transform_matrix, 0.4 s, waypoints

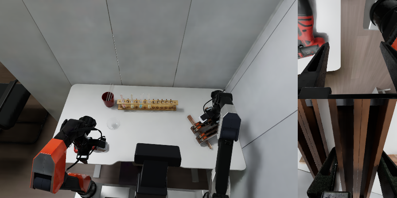R 421 -350 79, -2 0 -100, 85 52 -2, 42. L 124 313 183, -15 2 -99, -98 -12 15, 70. Camera -92 4 1042, 56 3 -83, 8 -100 1
right matrix: -0.522 0.853 -0.023 0.421 0.853 0.522 0.004 -0.350 0.015 -0.017 -1.000 0.079; gripper: 0.042
left matrix: 0.111 -0.982 -0.153 0.124 -0.993 -0.115 0.018 0.313 -0.035 0.150 -0.988 0.183; gripper: 0.070

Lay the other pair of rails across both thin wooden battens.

right matrix: -0.522 0.853 -0.006 0.422 0.853 0.522 0.007 -0.352 0.009 -0.002 -1.000 0.060; gripper: 0.000
left matrix: 0.111 -0.982 -0.152 0.124 -0.993 -0.115 0.019 0.313 -0.037 0.149 -0.988 0.183
